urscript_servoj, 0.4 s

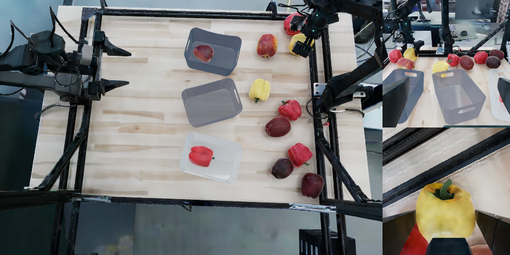R joints -71 91 51 -51 1 -43, 231 -379 46, -1 0 -100, -89 45 1, 80. L joints 1 20 29 -19 0 1, 2 221 281, 1 -99 -17, -100 -1 0, 80. Camera -309 25 959, 21 1 -98, 3 -100 0
servoj([-1.2414, 1.5799, 0.8893, -0.8917, 0.0124, -0.7569]) # right
rq_move(0) # right
servoj([0.0108, 0.3520, 0.5085, -0.3391, 0.0029, 0.0182]) # left
rq_move(2) # left

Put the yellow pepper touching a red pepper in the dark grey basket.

servoj([-1.2407, 1.5928, 0.8726, -0.8629, 0.0136, -0.7591]) # right
rq_move(0) # left
